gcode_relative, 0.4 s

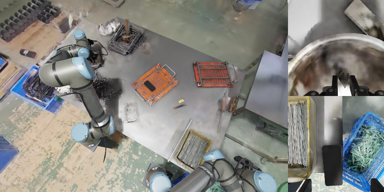R 229 -567 196, 0 0 -100, 0 -100 0, 88. L 525 651 37, 0 0 -100, 52 -85 0, 22. Camera 88 -125 1150, 32 18 -93, 50 -86 0

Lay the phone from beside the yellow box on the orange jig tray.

T1 G91 G1 X-69.9 Y11.3 Z-70.8 A-0.5 B-0.1 C2.0 S87.6
T2 G91 G1 X-0.4 Y-0.4 Z18.5 A0.0 B0.0 C0.0 S29.1
